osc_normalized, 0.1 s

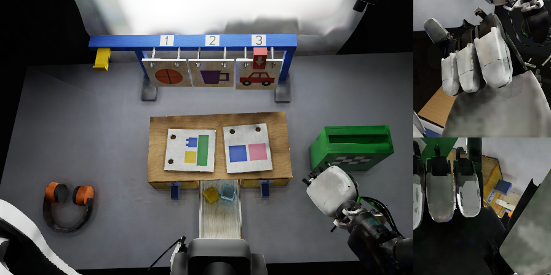R 287 -258 38, -4 9 -100, -88 -48 0, 82, tips 35 129 70, 40 21 79, 26 76 4, 40 74 -8, 53 73 -26. L 150 15 67, 17 -20 -96, 1 -98 20, 34, tips 36 -104 71, 36 -44 73, 20 -73 12, 33 -72 -2, 47 -71 -16. Camera 145 -4 862, 35 6 -93, -1 -100 -7

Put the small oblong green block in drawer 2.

[0.002, 0.001, -0.011, 0.000, 0.000, 0.000, -0.80, 0.000, 0.000, 0.000, 0.000, 0.000, 0.000, 0.000, 0.000, 0.000, 0.000, 0.000, 0.000, 0.000, 0.000, 0.000, 0.001, 0.000, -0.006, -0.002, 0.000, -0.008, 0.16, 0.000, 0.000, 0.000, 0.000, 0.000, 0.000, 0.000, 0.000, 0.000, 0.000, 0.000, 0.000, 0.000, 0.000, 0.000]
